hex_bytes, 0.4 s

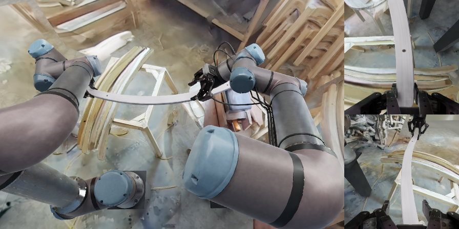R 82 737 440, -65 76 -3, -11 -5 99, 68. L -406 808 479, 24 97 -2, -29 5 -96, 35. Camera 1018, -1 91 41, 100 1 0

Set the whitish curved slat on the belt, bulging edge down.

7D0875AFB85382B78C3A28037FB800800800800FFF
